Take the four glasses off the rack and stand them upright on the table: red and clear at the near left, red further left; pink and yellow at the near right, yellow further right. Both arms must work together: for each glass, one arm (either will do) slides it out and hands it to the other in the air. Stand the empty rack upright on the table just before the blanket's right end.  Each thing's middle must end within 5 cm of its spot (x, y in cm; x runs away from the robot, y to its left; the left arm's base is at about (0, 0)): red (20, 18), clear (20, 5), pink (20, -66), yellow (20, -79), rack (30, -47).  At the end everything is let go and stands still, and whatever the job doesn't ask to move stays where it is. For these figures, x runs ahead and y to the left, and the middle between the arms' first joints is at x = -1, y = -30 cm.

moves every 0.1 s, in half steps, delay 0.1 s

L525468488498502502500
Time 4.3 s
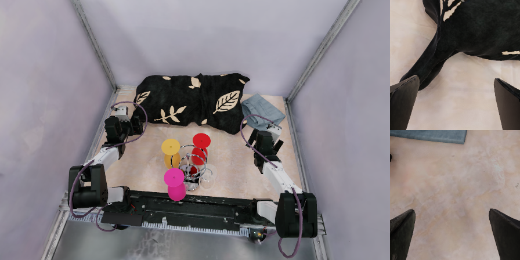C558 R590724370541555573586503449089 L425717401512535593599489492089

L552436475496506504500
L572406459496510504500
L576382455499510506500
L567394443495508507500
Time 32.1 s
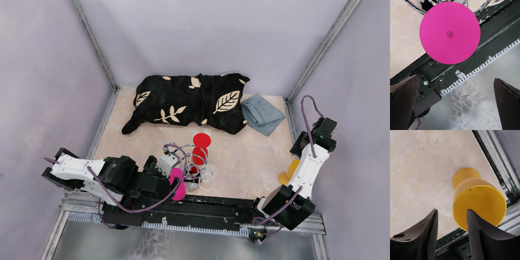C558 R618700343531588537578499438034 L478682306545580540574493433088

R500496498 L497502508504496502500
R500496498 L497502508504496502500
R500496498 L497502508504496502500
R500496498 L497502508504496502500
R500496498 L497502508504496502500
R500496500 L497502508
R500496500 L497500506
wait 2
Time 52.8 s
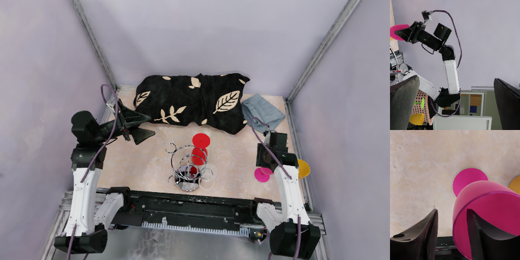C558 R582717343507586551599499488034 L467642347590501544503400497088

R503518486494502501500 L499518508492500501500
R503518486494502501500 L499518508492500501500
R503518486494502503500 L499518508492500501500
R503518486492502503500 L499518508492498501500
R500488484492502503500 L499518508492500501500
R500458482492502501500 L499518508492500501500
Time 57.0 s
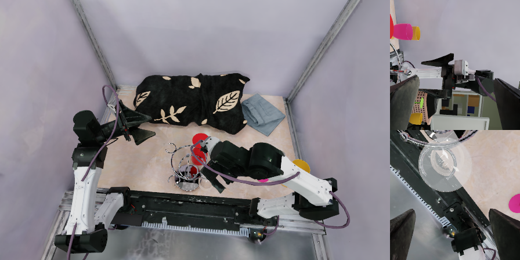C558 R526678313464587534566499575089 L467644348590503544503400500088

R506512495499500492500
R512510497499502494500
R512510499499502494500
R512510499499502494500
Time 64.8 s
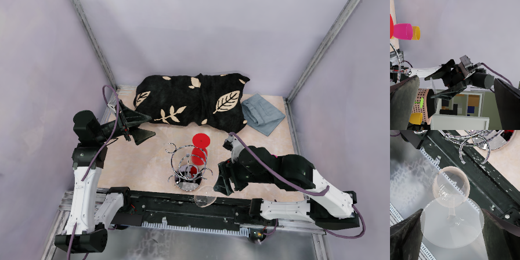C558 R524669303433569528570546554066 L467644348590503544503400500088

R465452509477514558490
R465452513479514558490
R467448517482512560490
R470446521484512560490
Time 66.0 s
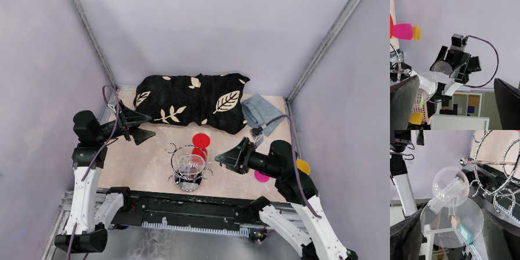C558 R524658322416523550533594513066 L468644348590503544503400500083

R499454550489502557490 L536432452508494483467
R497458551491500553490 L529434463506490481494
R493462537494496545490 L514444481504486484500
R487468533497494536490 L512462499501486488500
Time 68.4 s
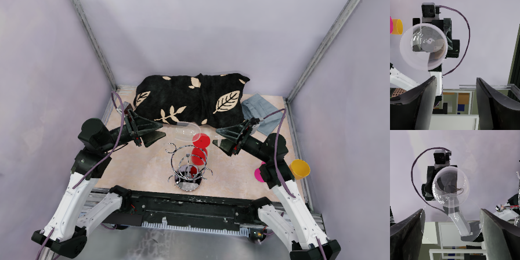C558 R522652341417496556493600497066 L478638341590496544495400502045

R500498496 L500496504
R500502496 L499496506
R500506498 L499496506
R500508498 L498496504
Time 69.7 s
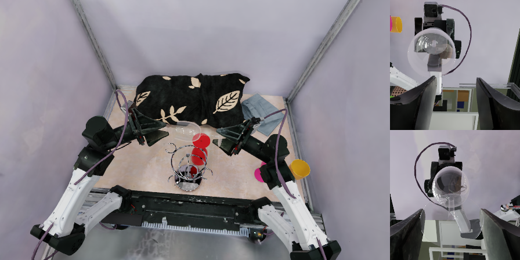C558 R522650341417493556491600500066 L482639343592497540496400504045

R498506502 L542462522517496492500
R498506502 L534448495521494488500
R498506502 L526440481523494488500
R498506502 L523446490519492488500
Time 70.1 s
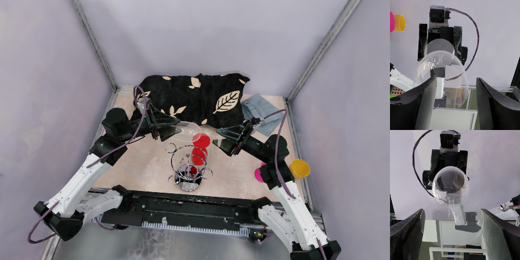C558 R522650341417493556491600499066 L492642347593500536497400507045

R498506502 L518452498517490490500
R498506502 L516456500515490491500
R498506502 L510466503511492493500
R500504502 L501472506510492495500
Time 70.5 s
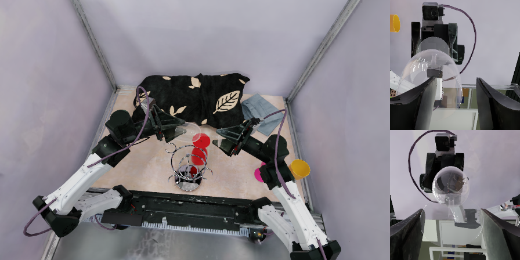C558 R522651340417493555491600499066 L496640346593498537496400504045

L496476502510494495500
L496480500508496497500
L496486500506498497500
L496488500506498497500
L496488498506498497500
L498488498506498497500
L498488498506498497500
L498488498506498497500
L498488498506498497500
L498488498506498497500
L498488498506498497500
L498488498506498497500
L496488498506498497500
L496488498506498497500
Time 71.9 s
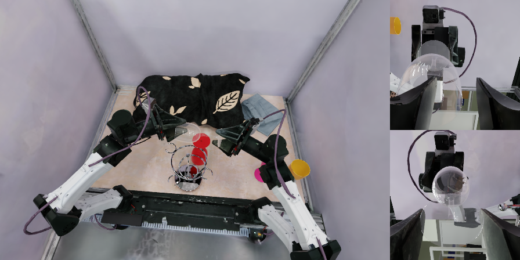C558 R522651341417494555491600499066 L496641347593498538496400504045

L496490500
L498492500
L498492500
L500492500
L500492500
L498492500
L498492500
L498490500
L498492500
L498492502
L498492502504498498460
L498492500502498498460
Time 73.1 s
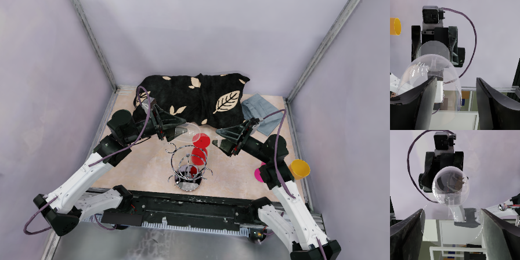C558 R522651341417494555491600499066 L496641347592498538496400503033

L498492500504498498467
L498492500504498500492
L498492502504498500492
L498494502504498500492
R500500500498498500525 L498492500
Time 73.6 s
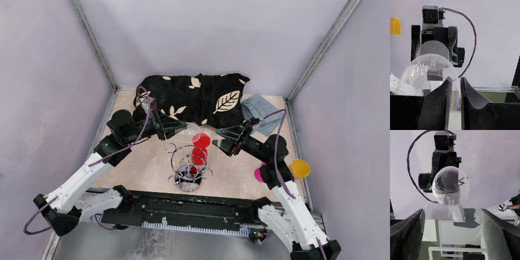C558 R522651341417493555492600500066 L496641347592498538496400504008

R500500500498498500525 L498490498
R500500500498498500521 L498490498
R500500500 L496490500
L496490500
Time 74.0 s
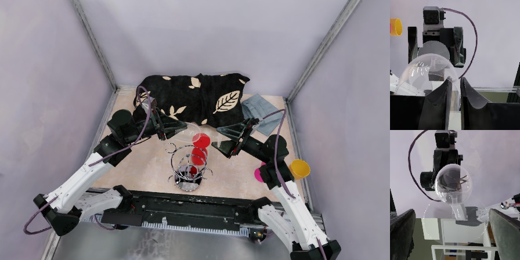C558 R522651340416493554490600498089 L496641347592498538497400503008

L496490500
L498488498
R530506495 L472470501508496497493
R557512491504500498500 L448452501514494499493
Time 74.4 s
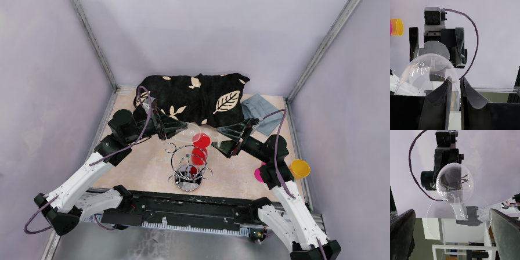C558 R522651340416493554490599498089 L497642347592499538498400503008

R559514488 L446448499514494499493
R557508487501496494500 L440456508517492508493
R547500490499494490500 L445474517516492519493
R542498496497496490500 L454490522512492523493
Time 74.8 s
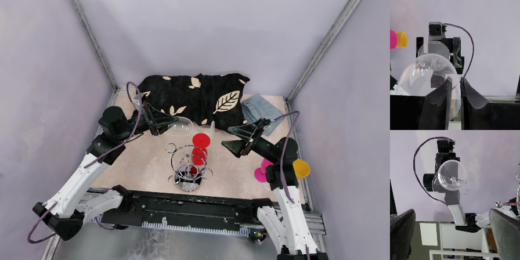C558 R532651341419492558491600501089 L488638352589499546500400498008

R537490507499502486500 L449504533513488529493
R525488510498502480500 L451520537509490533493
R519492510498502482500 L458520526509492529493
R514500521496510478500 L454522528509492531493
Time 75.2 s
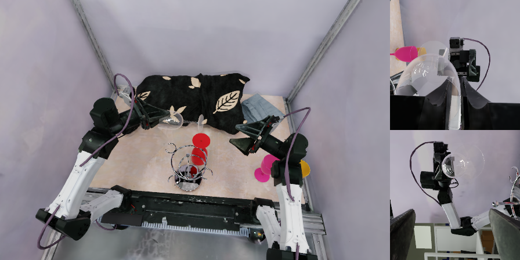C558 R539648342420496561496600502089 L480640360583509555515401494008

R507512527494512476500 L454526524511492535493
R504512526494514478500 L461518518511496531493
R498514526496514474500 L456524520511494533493
R494520525493514471500 L454534518509494535493
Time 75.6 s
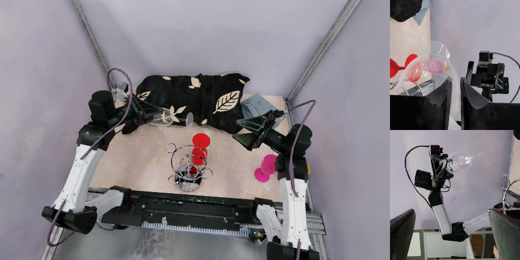C558 R540647346423503564505600502089 L473647367576522561531405494008

R492516521493512471500 L458532518507494533493
R490518519493512469500 L451540517505492536493
R488526517491514465500 L449544513506492540493
R489528513491512467500 L451538509505494536493
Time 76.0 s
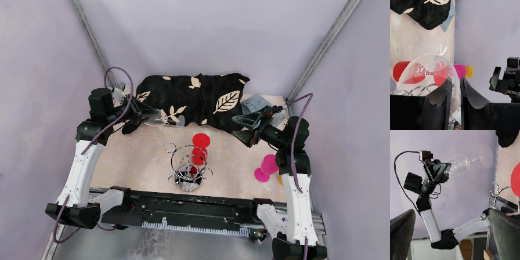C558 R538647350426513566517599500089 L466655372569534564547412495008

R491526511493512465500 L448544503504494538493
R493528511493512465500 L445548495500496540493
R493526507493510465500 L449548491500496538493
R491526507493510465500 L444552483496498539493
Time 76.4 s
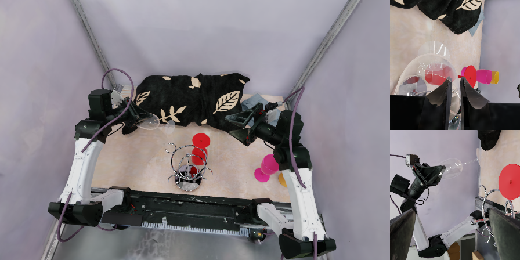C558 R533649351431526567532595496089 L457665373558548566565424499008

R494528505492510463500 L442556477496500541493
R494526503493510465500 L443556475493500537493
R496526502494508462500 L439562470492500539493
R496528502494510460500 L436568464488502541493
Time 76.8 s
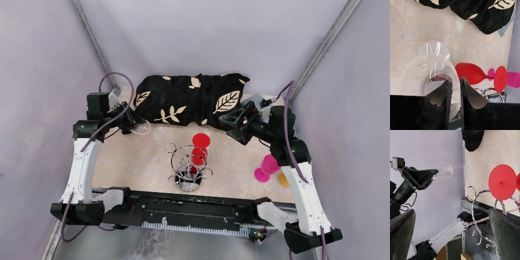C558 R530651352435535568543590494089 L450672372548557566576435501008

R498526502494508462500 L442564463487502537493
R498526500494508462500 L440564461488502539493
R500528500494508460500 L438566460486502540493
R500526498494508462500 L440560461487502537493
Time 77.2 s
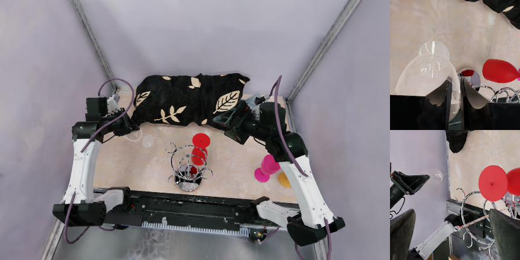C558 R527654353442545568555583491089 L441681368537569563587450504008

R502526498494508462500 L436562462485502538493
R504526498494508460500 L436566460485504538493
R506524495496508462500 L436566460485504536493
R503524494496508462500 L436572464487504535493
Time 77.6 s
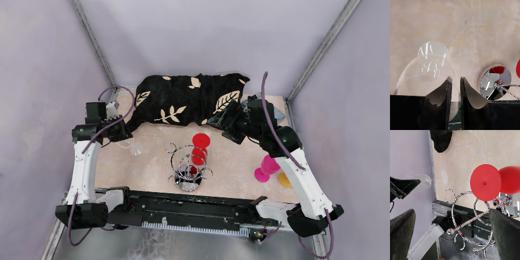C558 R523656353450555566567573489089 L431692364522579558595469506008

R505528493496508462500 L439574472489504535493
R506526495496508462500 L442574479493504533493
R504528496496510458500 L459572492498502524493
R501532494496510454500 L476566502503502516493
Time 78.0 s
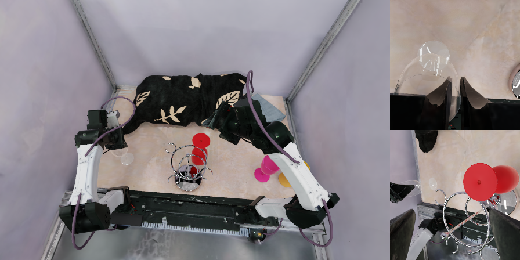C558 R520658352457562566575565488089 L424703359512585552598482506008

R499534492495510450500 L489556507507502507493
R501538492497512448500 L495546511506500503493
R505542493499514446500 L499534512506500501493
R509544491499514446500 L501530510
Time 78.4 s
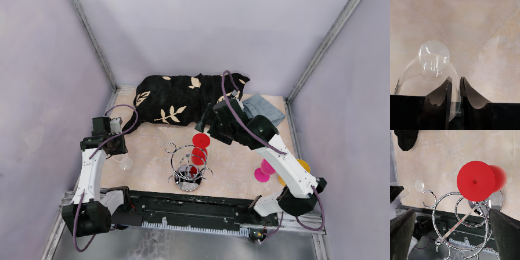C558 R514662352469569565586549488089 L422714358510586551599486505008

R513544493501514444500 L501524506
R513542493503512443500 L500518502502498500493
R513546493505512443500 L500508502502498500527
R516548495505510443500 L500502504502498500527
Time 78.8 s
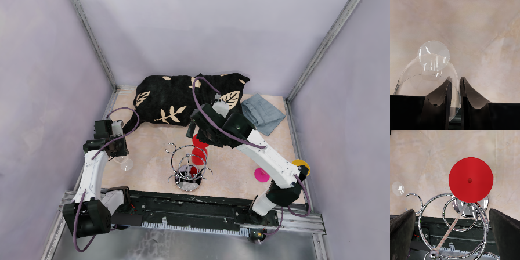C558 R509669350486575565594530486089 L422718359509586551599486505009

R520562498505510443500 L500502502502498500524
R522572502505508443500 L502504498
R528560501505506451500 L501504494
R534540499504506461500 L501476492
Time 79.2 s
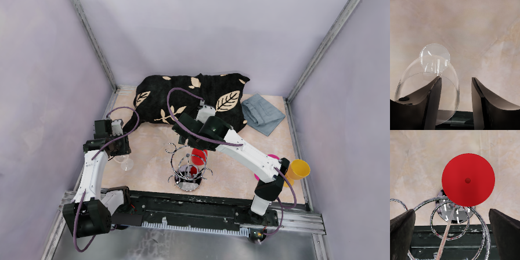C558 R505680350503576565598509485089 L422717360509584553599487505034

R536518501503504472500 L501454490
R538504498504504478500 L501436488496498498500
R536502499504502480500 L501430488
R536504497504502480500 L502454484492500499500
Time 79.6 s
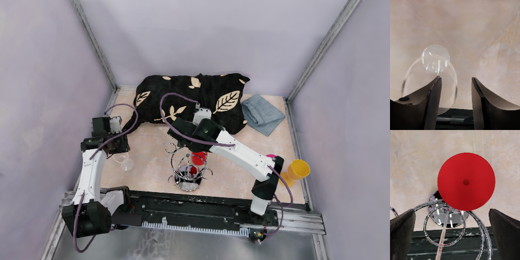C558 R505682350507575566599505484089 L422709361508582556599487504034

R534502497502502482500 L506470477488500497500
R532500497502502482500 L506478475485500495500
R532498497502500482500 L506474477487500495500
R532496497502500484500 L506472481489500495500
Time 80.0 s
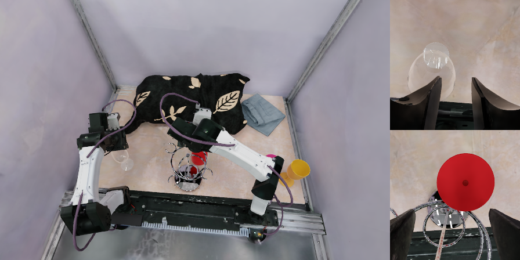C558 R506682351507575566599505484089 L422705360509584553599487505034

R530496497502500484500 L506474481491500495500
R530494497502500484500 L508476481491500495500
R530494497502500484500 L508476481491500495500
R528492497504500484500 L508476481493500495500
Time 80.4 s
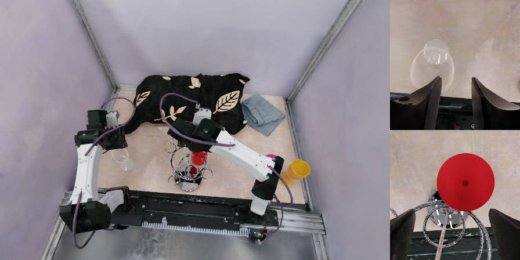C558 R506682351507575566599505484089 L422702360509585552599487505034

R528492497504500484500 L508482483493500495500
R528492497502500484500 L508490483493500495500
R528492497502500484500 L509492485493500495500
R528492497504500484500 L509492487495500494500
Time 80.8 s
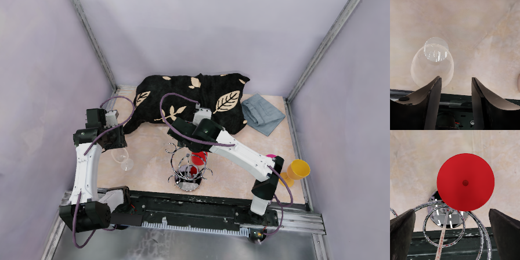C558 R506682351507575566599505484089 L422701359509585551599487505034

R528494497502500484500 L507492489495500494500
R528494497502500484500 L507492489495500494500
R528494497502500484500 L507492489495500494500
R528494497502500484500 L507490489497500494500
R528494497502500484500 L507490489
R528494497502500484500 L507490489
R526496498503500486500 L509490491497500494500
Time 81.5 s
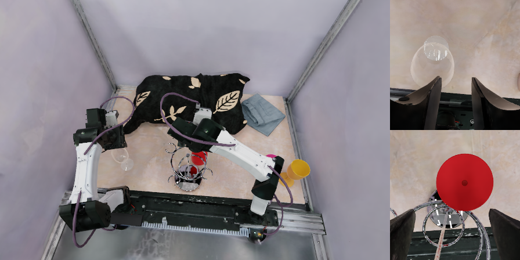C558 R506681351508575566599504483089 L422701359509586550599487506034

R522498496503500488500 L509492491495502494500
R514500497501498490500 L509492491495502494500
R510500497501498494500 L509490491
R508500497 L509490489
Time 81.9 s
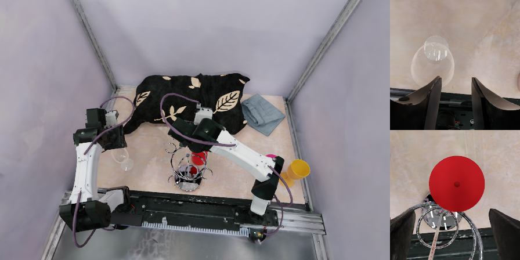C558 R508681350511574567599501483089 L422701359509586550599487505034

R506502497 L509490489
R506502497 L509490489
R506502497 L509490489
R506502497 L509490489
R506502497 L509490489
R506502497 L509490491
R506502497 L507492491
R506502497 L505496493
